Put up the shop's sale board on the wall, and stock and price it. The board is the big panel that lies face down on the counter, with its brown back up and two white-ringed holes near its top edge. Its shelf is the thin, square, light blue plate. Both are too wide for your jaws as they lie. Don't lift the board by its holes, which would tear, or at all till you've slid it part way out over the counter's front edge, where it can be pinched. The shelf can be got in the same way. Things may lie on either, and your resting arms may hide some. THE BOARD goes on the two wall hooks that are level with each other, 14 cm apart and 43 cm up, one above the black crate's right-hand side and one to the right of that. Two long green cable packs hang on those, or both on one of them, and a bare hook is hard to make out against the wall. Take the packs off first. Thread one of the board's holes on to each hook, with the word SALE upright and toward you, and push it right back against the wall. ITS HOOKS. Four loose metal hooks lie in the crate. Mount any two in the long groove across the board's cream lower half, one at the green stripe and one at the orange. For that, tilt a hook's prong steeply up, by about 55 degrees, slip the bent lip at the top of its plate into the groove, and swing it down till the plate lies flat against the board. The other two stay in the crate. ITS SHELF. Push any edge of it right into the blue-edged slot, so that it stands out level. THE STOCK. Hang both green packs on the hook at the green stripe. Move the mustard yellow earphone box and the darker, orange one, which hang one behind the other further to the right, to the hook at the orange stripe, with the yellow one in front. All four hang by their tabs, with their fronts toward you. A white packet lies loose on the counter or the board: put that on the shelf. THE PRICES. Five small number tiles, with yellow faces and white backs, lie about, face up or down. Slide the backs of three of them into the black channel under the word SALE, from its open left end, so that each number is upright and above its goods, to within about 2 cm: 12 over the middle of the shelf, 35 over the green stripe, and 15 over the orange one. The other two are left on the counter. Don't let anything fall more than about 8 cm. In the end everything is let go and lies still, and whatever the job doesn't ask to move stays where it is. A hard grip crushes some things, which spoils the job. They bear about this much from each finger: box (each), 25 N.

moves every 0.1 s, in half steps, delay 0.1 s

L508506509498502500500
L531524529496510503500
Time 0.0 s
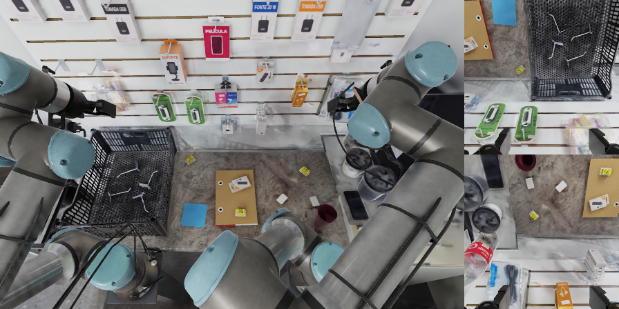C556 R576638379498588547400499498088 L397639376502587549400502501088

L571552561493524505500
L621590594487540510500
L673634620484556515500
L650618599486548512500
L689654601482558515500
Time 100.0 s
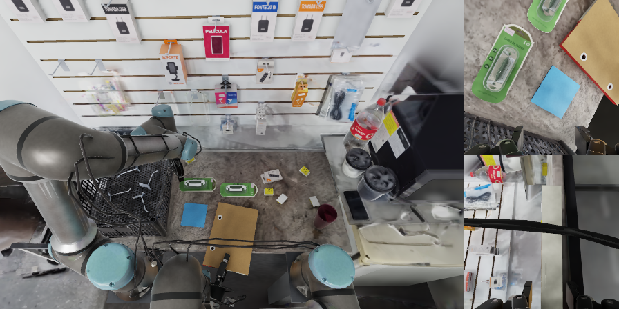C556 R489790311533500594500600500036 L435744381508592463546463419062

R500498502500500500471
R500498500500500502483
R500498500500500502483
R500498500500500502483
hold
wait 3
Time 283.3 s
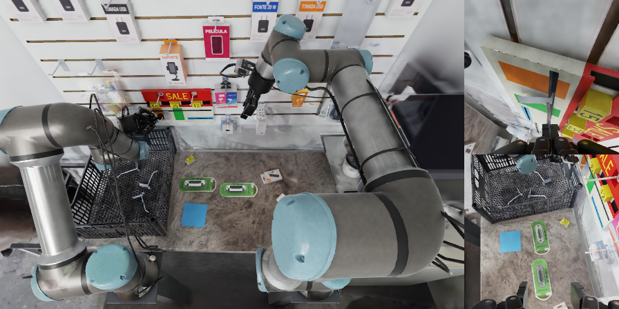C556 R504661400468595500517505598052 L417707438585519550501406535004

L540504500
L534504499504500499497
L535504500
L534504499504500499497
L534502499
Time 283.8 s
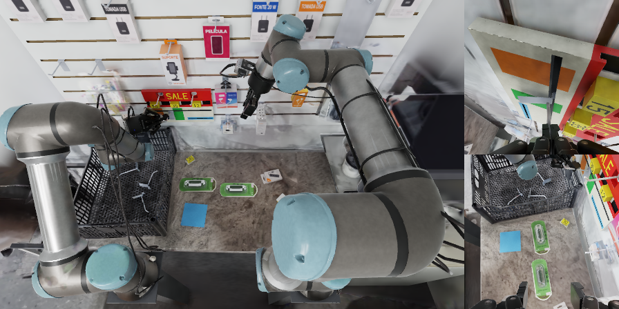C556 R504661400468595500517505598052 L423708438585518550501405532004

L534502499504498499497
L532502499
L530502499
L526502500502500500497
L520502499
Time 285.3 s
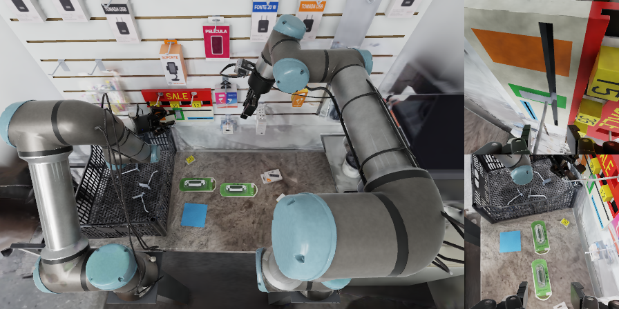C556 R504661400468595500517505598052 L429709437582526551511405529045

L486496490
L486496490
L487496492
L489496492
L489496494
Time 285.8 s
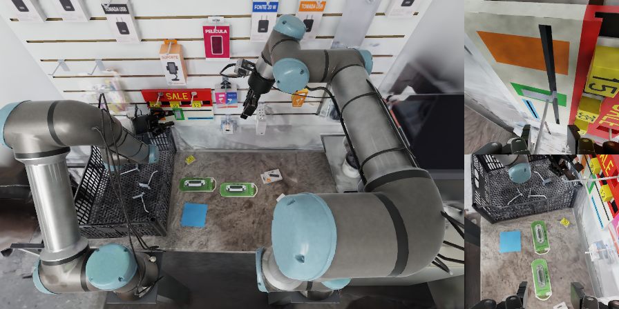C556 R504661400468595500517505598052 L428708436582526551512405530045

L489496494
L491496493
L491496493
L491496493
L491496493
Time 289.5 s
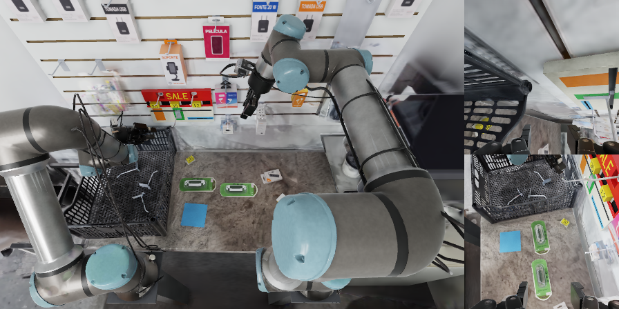C556 R504661400468595500517505598052 L402730431582540539542409505045

L450544470517518507500
L459538474515516506500
L466530479513512504500
L475522484509508503500
L484516490504506501500
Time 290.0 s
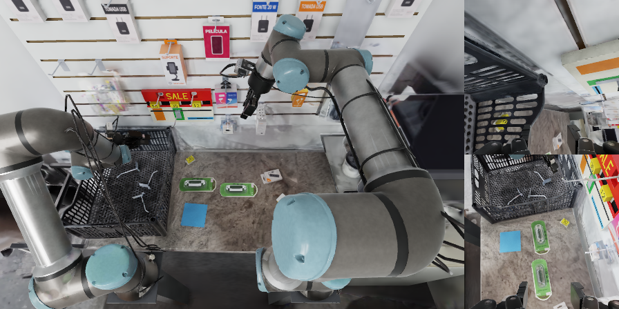C556 R504661400468595500517505598052 L395736426584541536545411494045

L491510493
L495506497
L498504498
hold
hold
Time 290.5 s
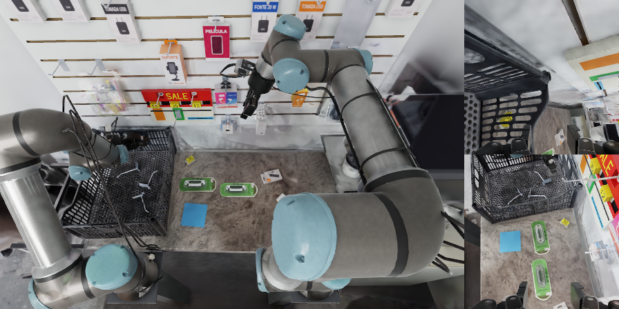C556 R504661400468595500517505598052 L394737425585540534546411492045

hold
hold
L500504500502500502500
L496510501505502505500
L490518502510504511500
L480530501515508518500
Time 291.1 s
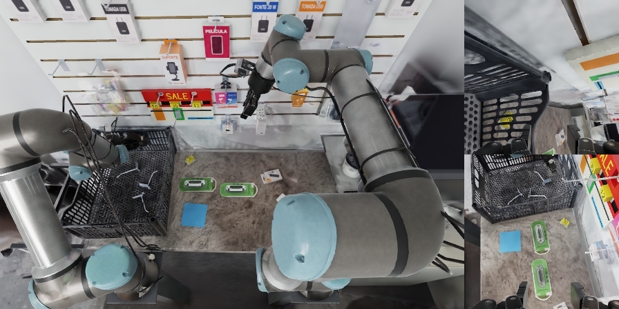C556 R504661400468595500517505598052 L393738425585541534546412491045

L472542501520512525500
L462554500526516534500
L453564497531522540500
L445572497536526545500
L438580494539532550500
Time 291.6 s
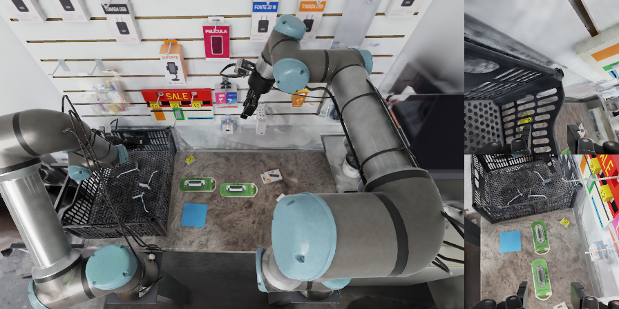C556 R504661400468595500517505598052 L389744425581548534557421477045

L431584489539538552500
L427588486540542556500
L422590480540548556500
L417590477538552559500
L415588473536556557500
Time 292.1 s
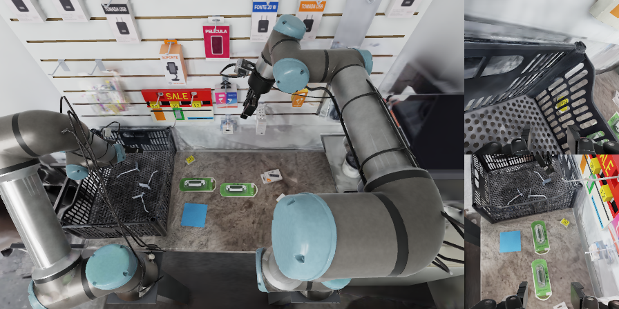C556 R504661400468595500517505598052 L378758424571564530569449448045

L412584470533560555500
L413580465531562554500
L415576463528562550500
L417570463526562546500
L423564464521558541500
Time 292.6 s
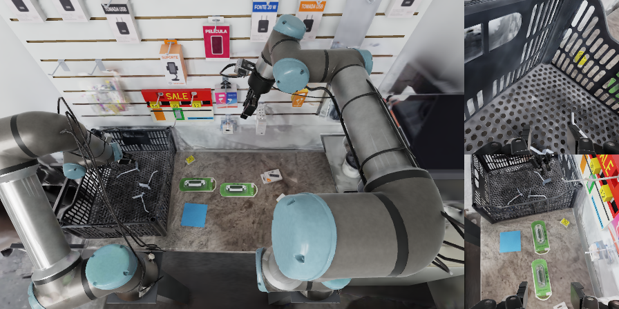C556 R504661400468595500517505598052 L366769419560577523560476424045

L427556465518556536500
L436548468513550532500
L445540470510544527500
L455530475507536521500
L469522481507526515500
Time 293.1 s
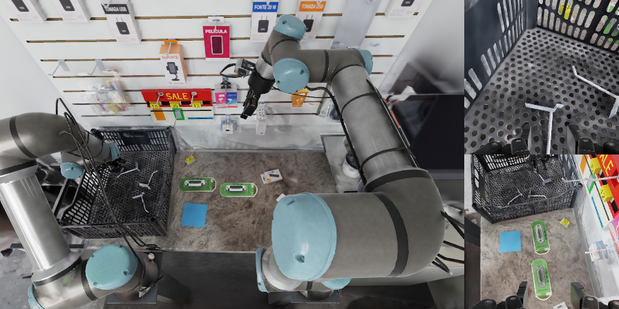C556 R504661400468595500517505598052 L356777414550586515539493408045

L480514487504516510500
L489508492503510506500
L493504497
L496502499
hold
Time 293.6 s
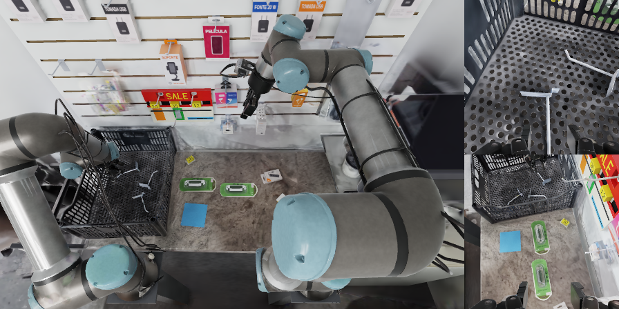C556 R504661400468595500517505598052 L353779413546588512531497405045

hold
hold
hold
hold
L506510501500498500474
L512522502500498500474
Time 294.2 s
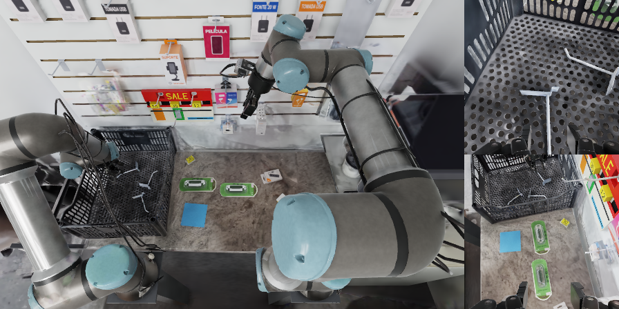C556 R504661400468595500517505598052 L352780412546588512530497405045

L512522502500498500474
L519530503
L519532503500498498487
L517528503
L517524503
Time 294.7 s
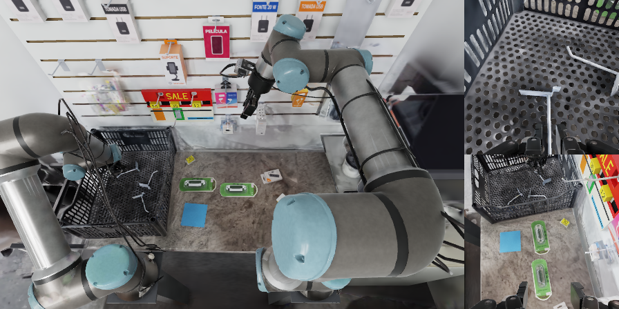C556 R504661400468595500517505598052 L354783413546588513532497405019

L515522504
L515520504
L512518502
L511514502500500500482
L508508501500500500482
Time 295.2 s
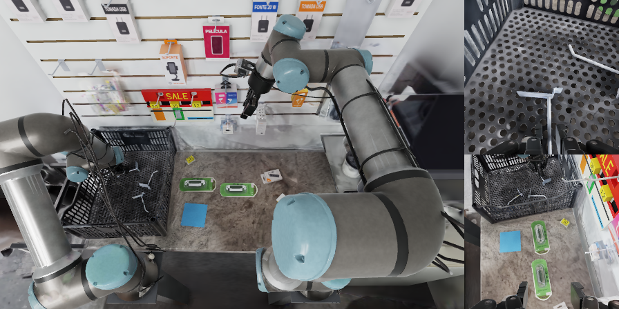C556 R504661400468595500517505598052 L356787413546588513532497405019

L506504501500500500482
L504502501
L504502499500500500495
hold
hold
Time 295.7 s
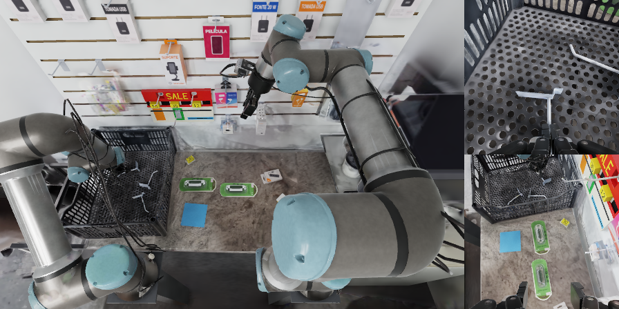C556 R504661400468595500517505598052 L356787414546588513532497405004

hold
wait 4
L500488500
L500478500
L500466498
L500454500
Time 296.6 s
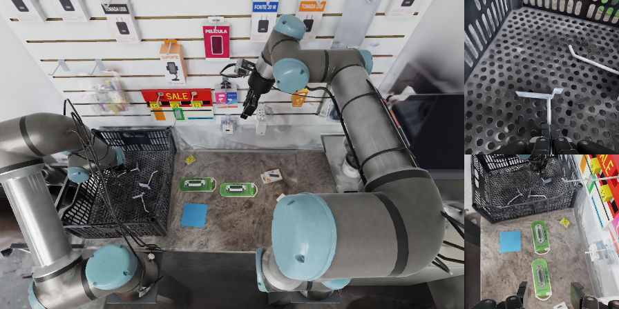C556 R504661400468595500517505598052 L356787413546588513532497405004

L498460502
L498458502
L498458502
L498466502
L498474502
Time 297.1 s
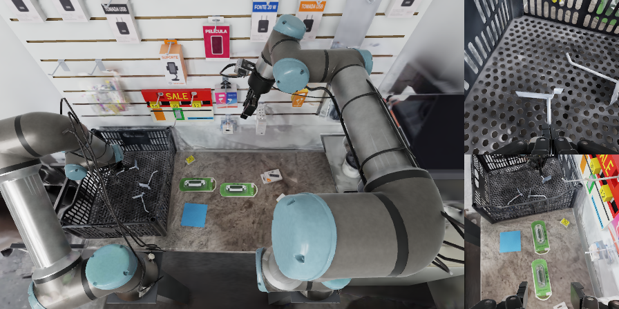C556 R504661400468595500517505598052 L356781413546588513532497405004

L498484502
L498490500
L498494500
L500496500
hold
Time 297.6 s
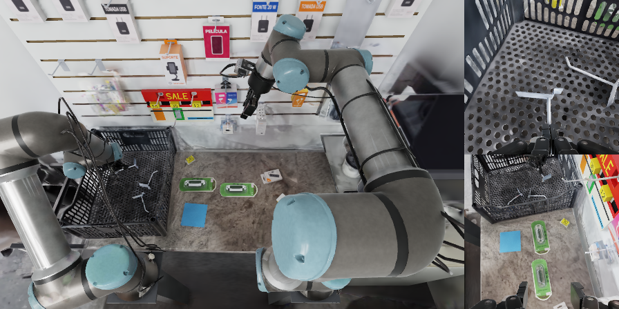C556 R504661400468595500517505598052 L356778413546588513532497405004

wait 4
L502498502498496498497
L507494503495490497497
L511488506491482493497
L516480510486474490497
L522470513484466486497
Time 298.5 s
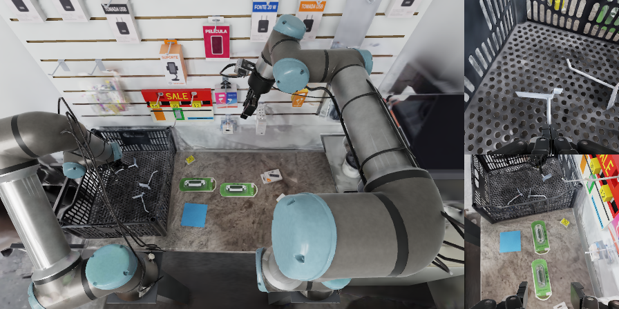C556 R504661400468595500517505598052 L357778414547587513535495407004

L525462516481460485497
L530456520477454481497
L533450519474448480497
L538446520470442477497
L540442522466438475497
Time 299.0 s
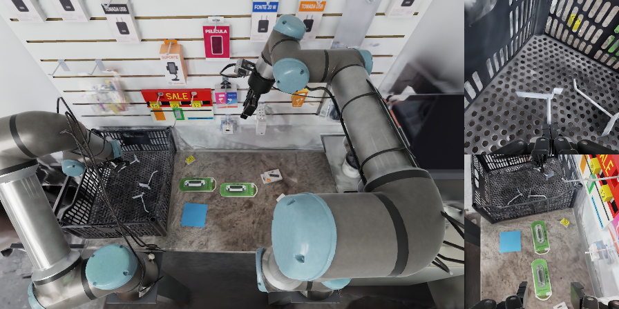C556 R504661400468595500517505598052 L361772416551584515556480419004

L544438519463436472497
L544434521459432470497
L546430521456432469497
L548428521454430467497
L548426521452430467497
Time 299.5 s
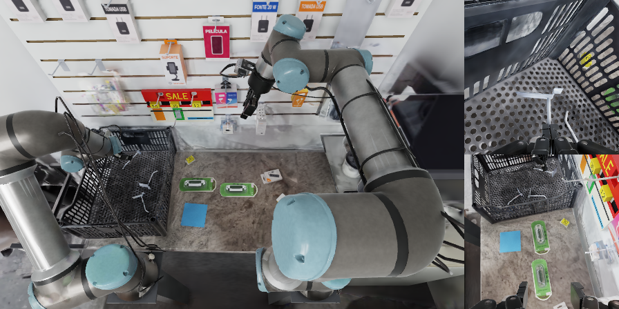C556 R504661400468595500517505598052 L367762419558579517574457449004

L550424518450430466497
L550424518448430466497
L549422516448432464497
L547424517446434464497
L545424515448438464497
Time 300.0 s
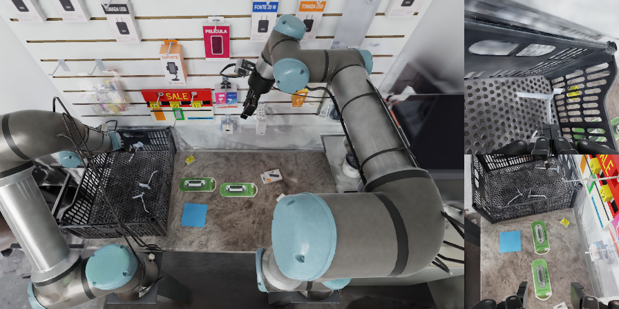C556 R504661400468595500517505598052 L374752422564574520576437486004

L545426513448442466497
L542428511448444468497
L540432510450448470497
L538436508453452471497
L534442509455458473497
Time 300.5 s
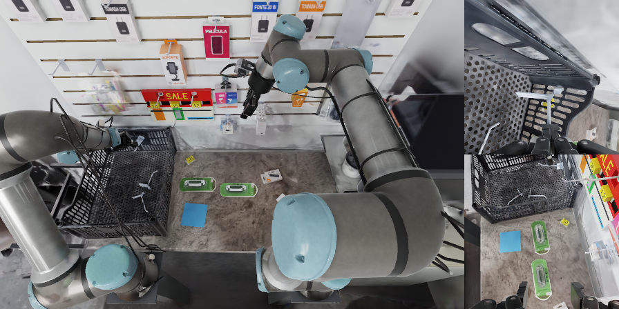C556 R504661400468595500517505598052 L381741424571567521560426530004

L530448507459462474497
L527454506464468477497
L521460507470472480497
L517466505477478485497
L513474504482484491497
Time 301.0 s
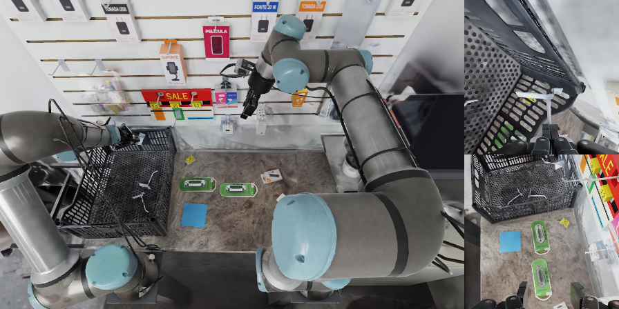C556 R504661400468595500517505598052 L384734425575563522545428552004

L509484503489490494497
L506490501493496497497
L504494499
L504496499
hold
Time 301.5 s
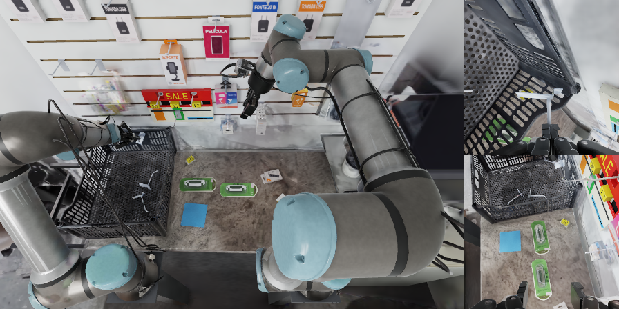C556 R504661400468595500517505598052 L385732425576562522540430559004

hold
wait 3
L505494505497498496497
L520474513492492485497
L543444526481484473497
L565412536471478458497
